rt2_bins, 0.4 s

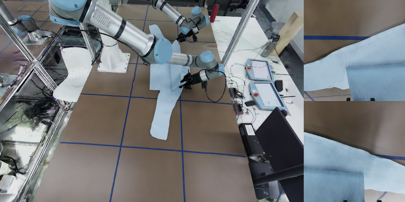R 587 -318 92, -78 9 -62, -1 -99 -13, 39. L 566 215 110, -77 -12 -63, 8 -99 9, 31. Camera 418 -1128 993, -4 58 -82, 100 7 0

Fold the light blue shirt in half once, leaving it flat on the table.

0 142 78 140 122 88 126 128 144 177 140 133 88 125 127
